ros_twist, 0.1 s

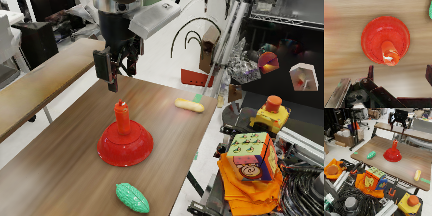R 589 21 224, 2 3 -100, -1 100 3, 76. Camera 275 431 570, 35 -68 -64, -89 -46 0

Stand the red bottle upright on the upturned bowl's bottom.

twist: {linear: {x: -0.031, y: -0.001, z: 0.004}, angular: {x: 0.00, y: 0.00, z: 0.00}}
gripper: {position: 0.076}
